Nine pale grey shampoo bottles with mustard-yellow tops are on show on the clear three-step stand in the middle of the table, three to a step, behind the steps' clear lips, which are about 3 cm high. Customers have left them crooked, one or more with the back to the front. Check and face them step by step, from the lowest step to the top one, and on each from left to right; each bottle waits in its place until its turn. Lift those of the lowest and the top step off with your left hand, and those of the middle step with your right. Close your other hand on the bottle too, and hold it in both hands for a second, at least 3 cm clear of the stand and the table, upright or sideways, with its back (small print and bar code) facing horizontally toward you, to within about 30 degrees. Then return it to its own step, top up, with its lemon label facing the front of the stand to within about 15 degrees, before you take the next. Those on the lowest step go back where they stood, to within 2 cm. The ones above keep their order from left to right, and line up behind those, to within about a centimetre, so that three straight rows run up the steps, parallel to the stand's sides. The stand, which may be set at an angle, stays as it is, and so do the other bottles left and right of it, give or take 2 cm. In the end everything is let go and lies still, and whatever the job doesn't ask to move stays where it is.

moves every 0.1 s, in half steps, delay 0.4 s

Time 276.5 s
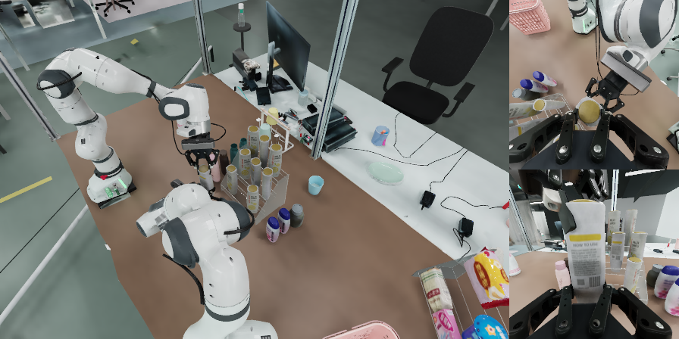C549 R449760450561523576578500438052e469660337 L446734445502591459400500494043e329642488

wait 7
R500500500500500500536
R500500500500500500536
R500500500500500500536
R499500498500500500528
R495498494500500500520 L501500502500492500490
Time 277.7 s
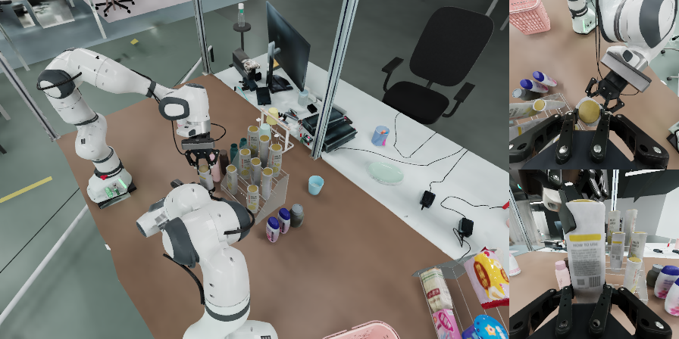C549 R449760450561523576578500438052e469660337 L446734445502591459400500494043e329642488

R490496487500500500511 L503500501500484500490
R478490471 L501502502502472499490
R469486457 L500502500500464500490
R466482450 L504502500502460499490
R469484451 L507502501500460500490
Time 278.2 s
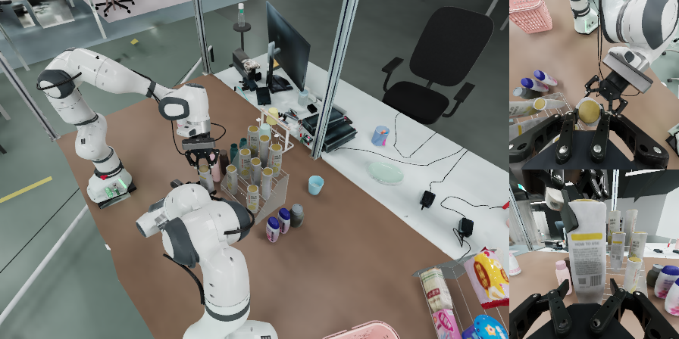C549 R448760449561523576578500438087e469660337 L447734445504591459401499490043e328642487

R481490467 L515504504502460499490
R488492479 L517504508502460499490
R497498493 L522502510502462499490
R500498496 L524502509502462499490
L528502509502460499490
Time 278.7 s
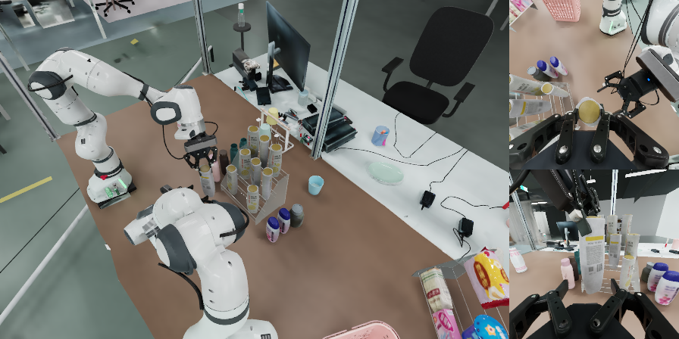C549 R440757440560523576578500438088e467658333 L448734445517591463410499457043e322642486

L528504509502460499490
L530502508502462499490
L531502510502462499490
L530504508502460499490
L532506507502460499490
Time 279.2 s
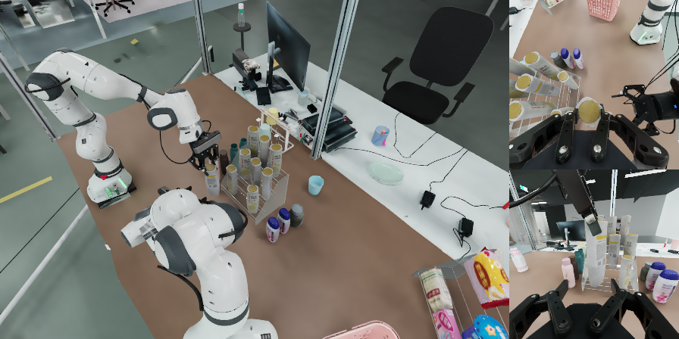C549 R439757438561523576578500438088e466657332 L454734447529591472431499427043e321642484

L530510508503460501490
L533512509501462502490
L532516507500462500490
L533518509502460499490
L530520508504460498490
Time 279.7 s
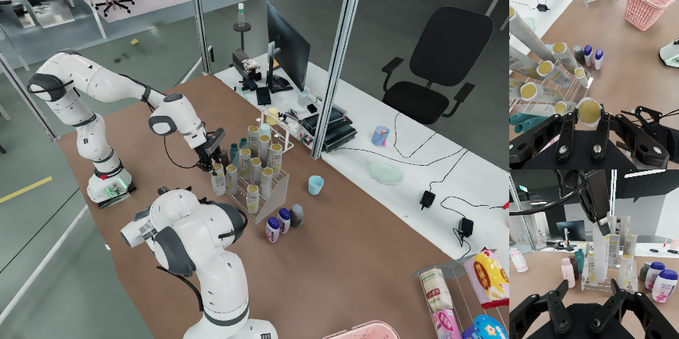C549 R439757438561523576578500438088e466657331 L461735449538591484462500407043e325642484

L532518507502462499490
L531518510502462499490
L531518510503460501490
L530516508502460499490
L528516507502462499490
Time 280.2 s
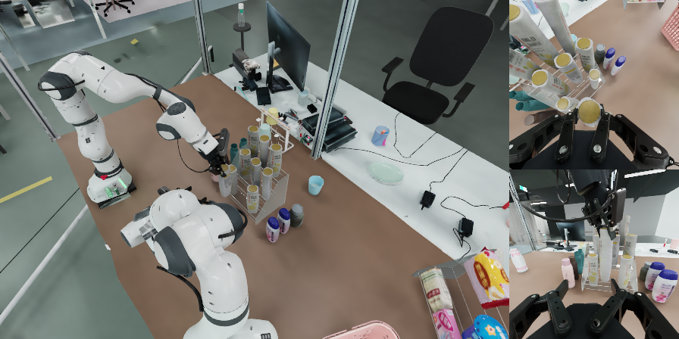C549 R439757438561523576578500438088e466657331 L468739451540591499498499400043e334644486

L525518515502462499490
L523518516503460501490
L525518515502460499490
L523518516502462499490
L522518519502462499490
